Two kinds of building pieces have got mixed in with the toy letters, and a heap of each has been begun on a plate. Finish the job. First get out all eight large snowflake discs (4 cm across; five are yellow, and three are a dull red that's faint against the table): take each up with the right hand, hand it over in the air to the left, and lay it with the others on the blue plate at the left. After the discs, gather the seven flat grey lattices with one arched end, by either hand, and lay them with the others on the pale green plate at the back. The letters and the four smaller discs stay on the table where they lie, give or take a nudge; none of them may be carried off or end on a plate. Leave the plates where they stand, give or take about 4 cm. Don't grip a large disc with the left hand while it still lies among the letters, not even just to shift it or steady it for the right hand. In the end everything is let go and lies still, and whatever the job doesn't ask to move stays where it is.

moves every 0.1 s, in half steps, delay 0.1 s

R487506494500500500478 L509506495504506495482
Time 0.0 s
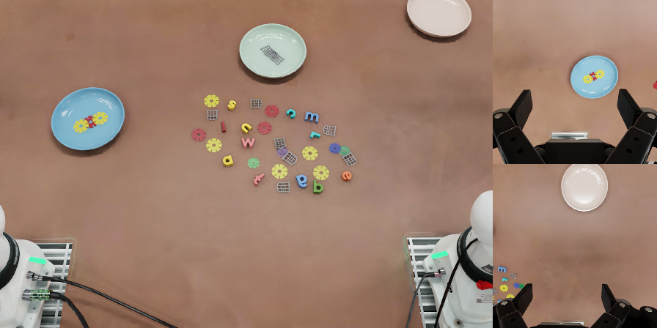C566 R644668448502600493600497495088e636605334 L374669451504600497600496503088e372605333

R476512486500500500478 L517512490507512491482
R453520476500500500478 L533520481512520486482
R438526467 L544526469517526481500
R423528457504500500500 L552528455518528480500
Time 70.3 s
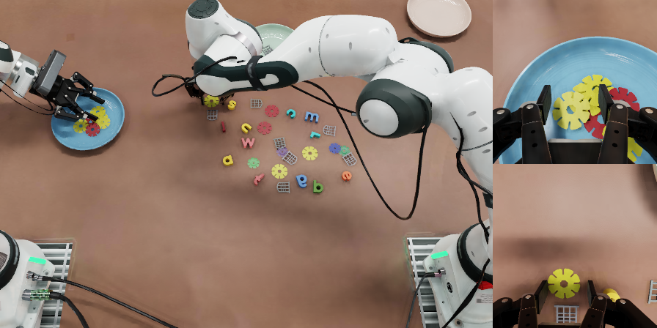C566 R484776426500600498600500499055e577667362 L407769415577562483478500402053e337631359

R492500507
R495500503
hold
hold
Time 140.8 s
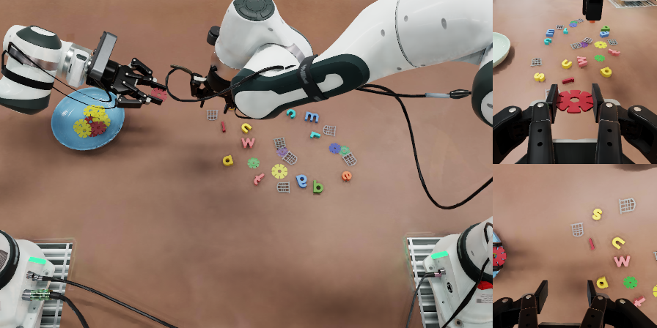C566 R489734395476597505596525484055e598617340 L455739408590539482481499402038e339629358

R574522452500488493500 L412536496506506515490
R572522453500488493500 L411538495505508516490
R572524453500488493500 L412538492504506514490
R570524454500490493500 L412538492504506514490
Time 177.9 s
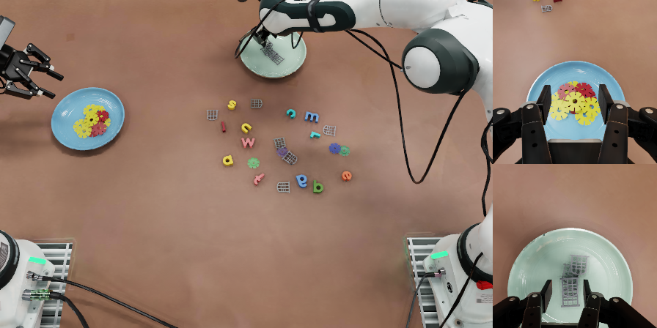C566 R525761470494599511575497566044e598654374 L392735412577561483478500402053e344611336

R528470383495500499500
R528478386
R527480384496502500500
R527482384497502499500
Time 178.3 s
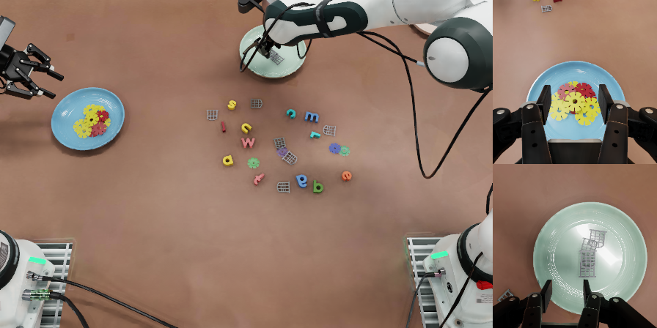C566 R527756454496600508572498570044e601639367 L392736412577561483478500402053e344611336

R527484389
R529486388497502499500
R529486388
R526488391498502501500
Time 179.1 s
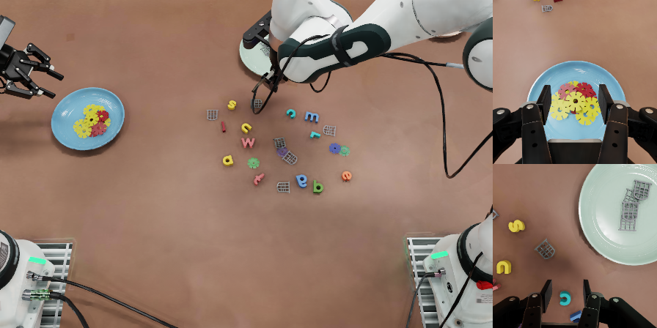C566 R531755425497600504568499574044e606623355 L392736412577562483478500402053e344611336

R525496392499504498500
R523496398
R522498396500504500500
R522500396500504500500
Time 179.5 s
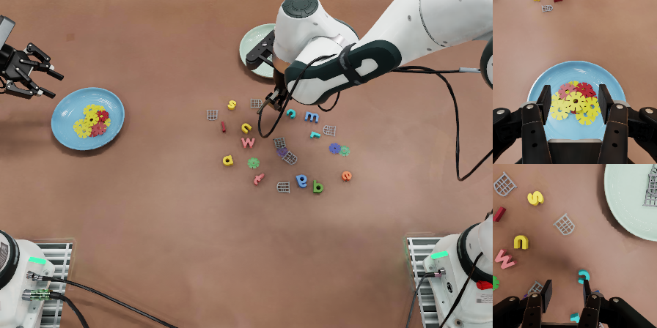C566 R533756410499600502566499575044e607618350 L392735412577562483478500402053e344611336

R522502399500504500500
R521504402500504500500
R520506409
R518506420501504502500
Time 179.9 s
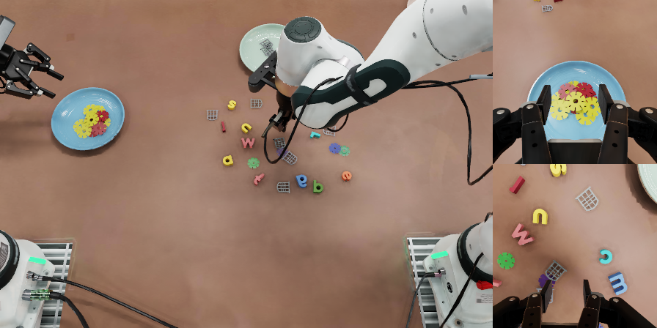C566 R535758396500600501564499577044e608615345 L392735412577562483478500402053e344611336

R518504431
R513498455501506502500
R511496463501508502500
R508496470501508502500
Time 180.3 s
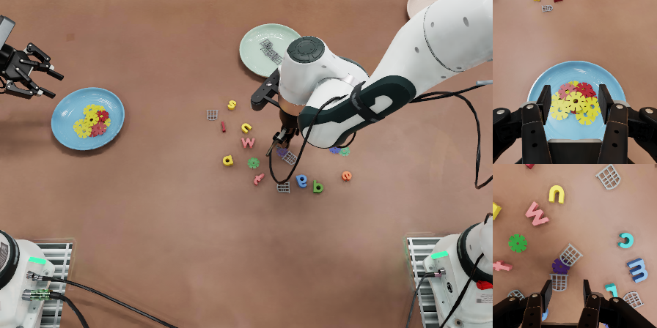C566 R536761387501600500562500578044e608613342 L392735412577562483478500402053e344611336

R506496471502508503500
R506498471502508503500
R507496473502508503500
R506496475503508501500
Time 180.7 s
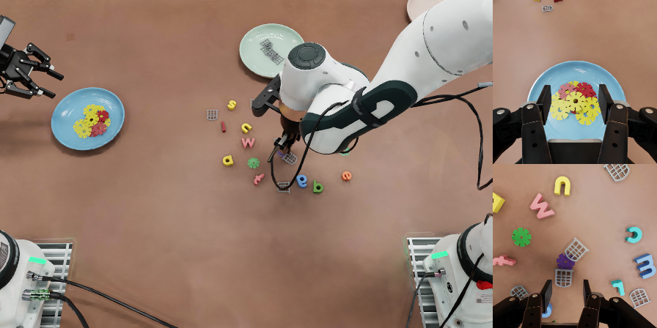C566 R537762384501600499562500579044e608613341 L392735412577562483478500402053e344611336

R506494475503508501500
R505494476504506502500
R504492484504506502500
R506490490504508502500
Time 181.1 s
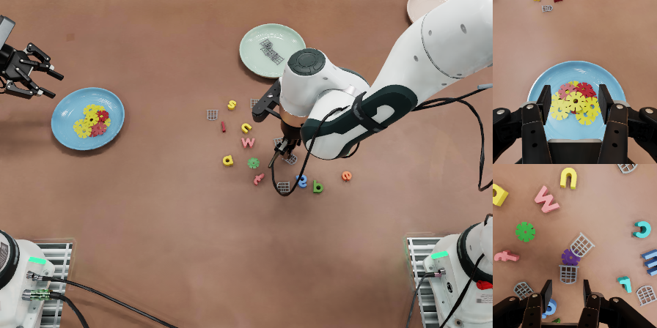C566 R537763380501600499561500579044e607613341 L392735412577562483478500402053e344611336

R506488494504508502500
R504488495504508502500
R504488495504508502500
R504488495504508502500
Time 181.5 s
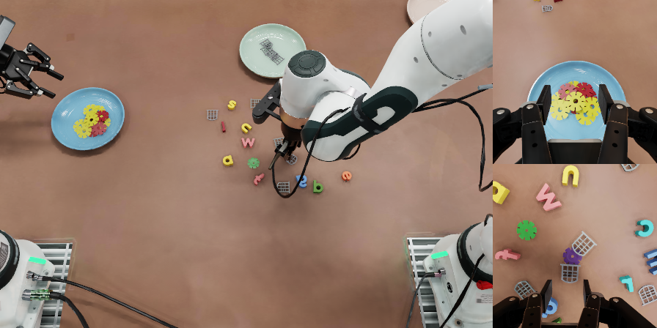C566 R538764380501600499562500579044e608613340 L392735412577562483478500402053e344611336

R504488495504506502500
R505490497
R503494498
hold
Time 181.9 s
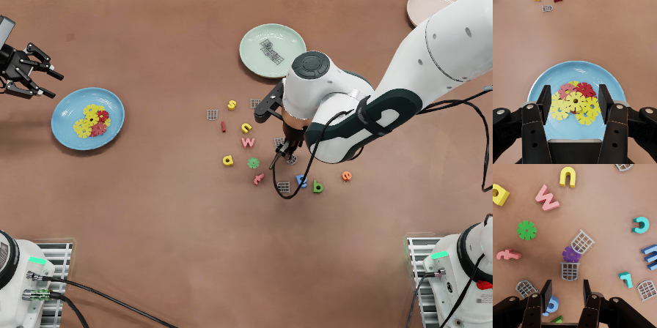C566 R538762379500600500564500577044e608612339 L392735412577562483478500402053e344611336

hold
R496504500
R496504500
R496504500
R496504500
R496504500
R497504502
R497504502
R497504502
R497504502
R497504502
R497504502
R497504502
R497504502
R497504502
R498504501
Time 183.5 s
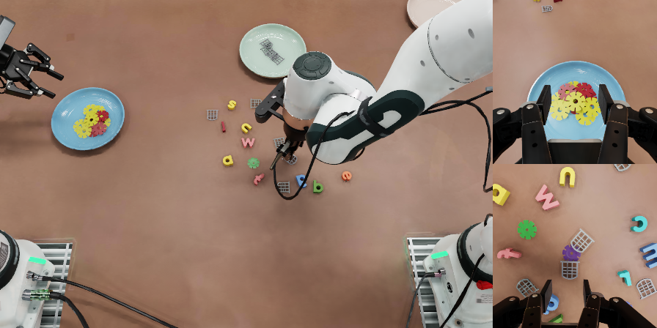C566 R538762379500600501564499577044e609611338 L392735412577561483478500402053e344611336

hold
hold
hold
hold
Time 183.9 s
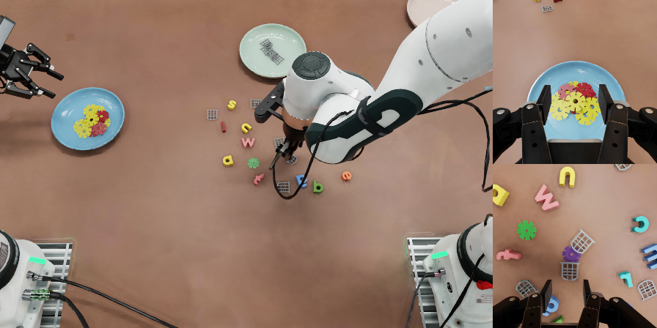C566 R538762379500600500564500577044e608612339 L392735412577561483478500402053e344611336

hold
R498518501
R497534502500502500500
R497548502
R497544502
R498540504
R497534506
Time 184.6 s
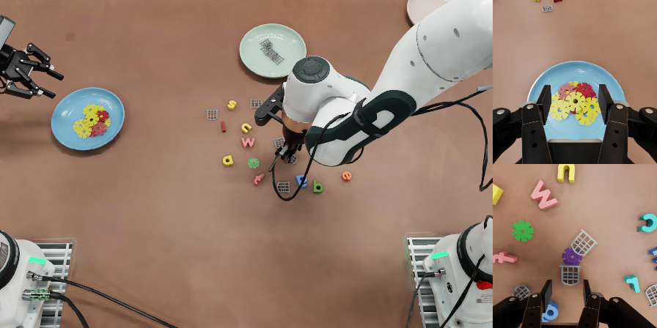C566 R538767379499600499565501576044e606614342 L392735412577561483478500402053e344611336

R497528506
R499524505503500498500
R500522504
R500522504
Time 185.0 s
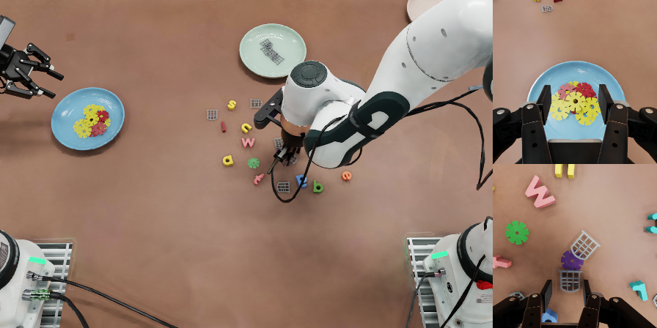C566 R537772379499600498565502576044e604617345 L392735412577561483478500402053e344611336

R500518504
R500512504
R500508504
R500502504
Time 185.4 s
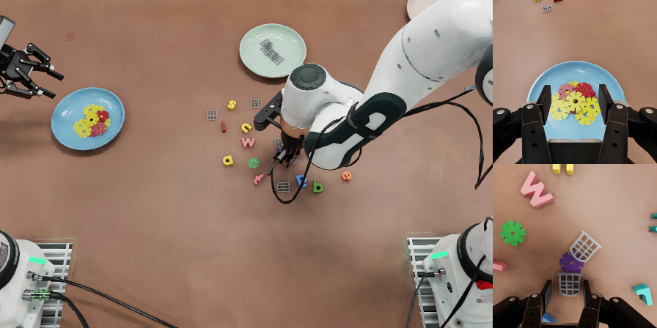C566 R537774379499600498566502576044e603618346 L392735412577561483478500402053e344611336

R500502504
R502504503
R501506502
R500506500
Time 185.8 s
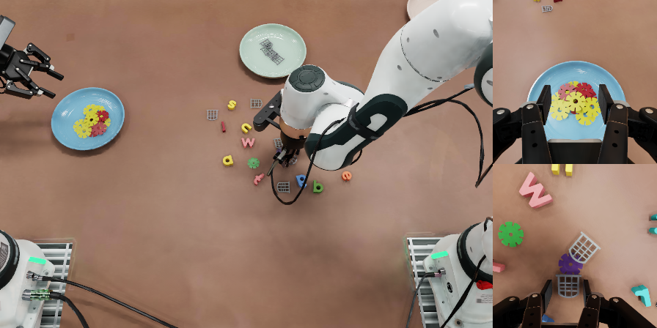C566 R537774380500600499565500576044e603618346 L392735412577561483478500402053e344611336

R500506500
hold
hold
hold
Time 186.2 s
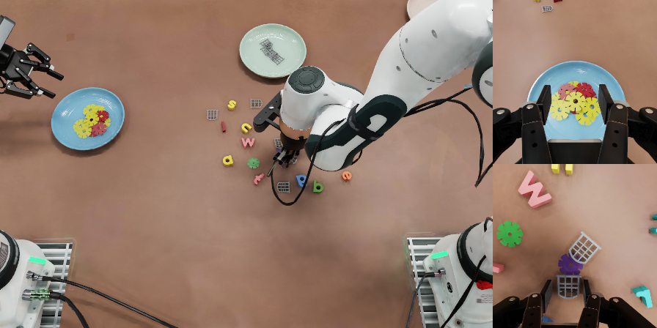C566 R537775380500600500565500576044e602619346 L392735412577561483478500402053e344611336

hold
R500500500500502500492
R500498500500502500492
R500498500500500500460
R502494496500500500464
